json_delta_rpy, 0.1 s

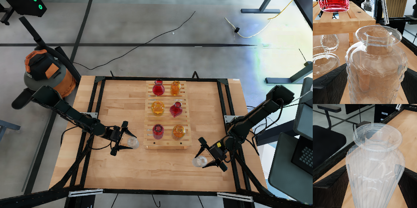R -212 -206 126, -55 76 -35, 81 58 0, 54. L -123 153 128, -26 -94 -22, -96 27 1, 56. Camera -255 21 927, 42 1 -91, 2 -100 0

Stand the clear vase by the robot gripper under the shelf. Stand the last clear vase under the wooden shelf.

{"right": {"position": {"x": 5.5, "y": -0.4, "z": 0.8}, "rotation": {"roll": 0.1, "pitch": -0.2, "yaw": -0.3}, "grip": 0.49}, "left": {"position": {"x": 4.1, "y": -0.1, "z": -0.5}, "rotation": {"roll": -0.1, "pitch": -0.2, "yaw": -0.6}, "grip": 0.52}}
